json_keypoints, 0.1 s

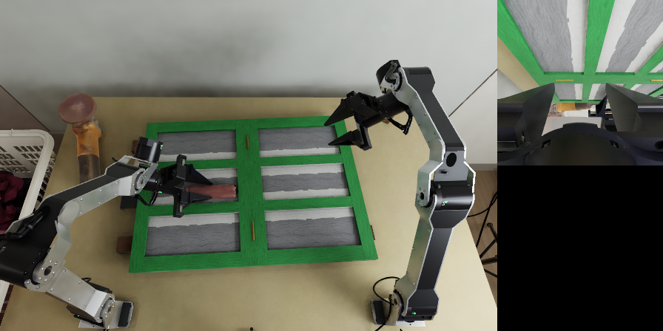R 428 -211 153, -4 70 -71, -100 -5 0, 60. L 296 118 75, 4 -82 -57, 100 5 0, 38. Camera -1 15 810, 45 -1 -89, 0 -100 1
{"right": {"points": [432.7, -295.2, 237.7, 468.1, -208.6, 152.7, 388.6, -212.9, 152.4]}, "left": {"points": [290.5, 216.3, 143.3, 324.7, 119.3, 75.0, 266.5, 116.4, 74.8]}}

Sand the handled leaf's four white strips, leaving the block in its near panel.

{"right": {"points": [432.6, -295.1, 237.8, 468.4, -208.4, 152.8, 388.2, -212.8, 152.5]}, "left": {"points": [285.8, 215.2, 134.5, 300.6, 117.3, 66.0, 280.7, 116.4, 65.9]}}
